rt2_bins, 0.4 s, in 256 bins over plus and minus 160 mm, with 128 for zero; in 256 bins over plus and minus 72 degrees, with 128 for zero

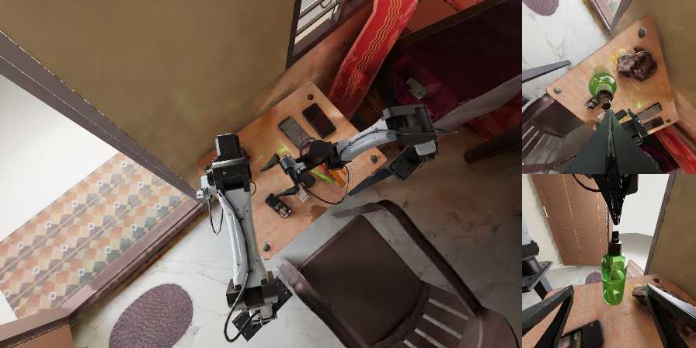R 283 107 142, 24 97 -5, 97 -24 0, 98. L 322 203 227, 9 -5 -99, 80 -59 10, 0. Camera 161 262 958, 19 -18 -96, -67 -74 0

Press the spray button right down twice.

0 128 128 128 128 128 128 0 126 129 117 130 132 128 255
